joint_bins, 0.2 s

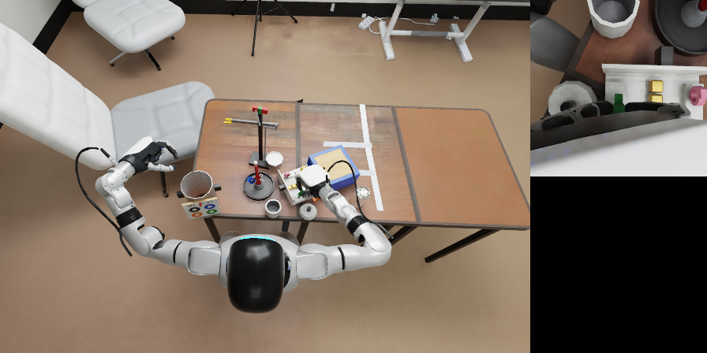R joints -20 -80 56 -16 -14 3 3, 324 -148 62, -7 31 -95, 90 43 7, 11, tips -19 123 165, -20 144 169, -20 111 95, -39 113 88, -57 125 83. L joints -15 71 22 26 -7 -2 -72, 319 288 264, 4 -77 -64, 100 2 4, 25, tips 5 116 169, 5 153 172, 13 112 98, 34 115 95, 53 125 92. Camera -173 -20 1067, 49 1 -87, 4 -100 0

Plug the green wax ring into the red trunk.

128 128 128 128 129 128 129 19 128 128 128 128 128 128 128 128 128 128 128 128 128 128 128 128 128 128 128 128 128 128 74 128 128 128 128 128 128 128 128 128 128 128 128 128 128 128
